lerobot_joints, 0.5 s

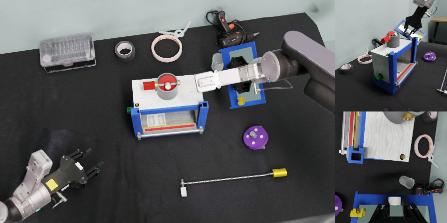R joints 82 42 -87 -81 9 26 53, 579 -168 173, 41 25 -88, 90 6 44, 22. L joints -70 76 113 -100 -65 -24 -19, 438 204 115, 56 -77 -31, -81 -59 0, 35. Camera 88 58 1110, 41 -6 -91, -14 -99 0
{"right_j1.pos": 82.4, "right_j2.pos": 42.4, "right_j3.pos": -87.0, "right_j4.pos": -81.1, "right_j5.pos": 8.6, "right_j6.pos": 25.5, "right_j7.pos": 52.8, "right_grip.pos": 31, "left_j1.pos": -69.5, "left_j2.pos": 75.9, "left_j3.pos": 113.0, "left_j4.pos": -99.9, "left_j5.pos": -65.3, "left_j6.pos": -24.0, "left_j7.pos": -19.1, "left_grip.pos": 50}

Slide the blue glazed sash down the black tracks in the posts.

{"right_j1.pos": 91.8, "right_j2.pos": 39.2, "right_j3.pos": -93.9, "right_j4.pos": -94.0, "right_j5.pos": -3.2, "right_j6.pos": 27.8, "right_j7.pos": 60.3, "right_grip.pos": 0, "left_j1.pos": -69.5, "left_j2.pos": 75.9, "left_j3.pos": 113.0, "left_j4.pos": -99.9, "left_j5.pos": -65.3, "left_j6.pos": -24.0, "left_j7.pos": -19.1, "left_grip.pos": 52}
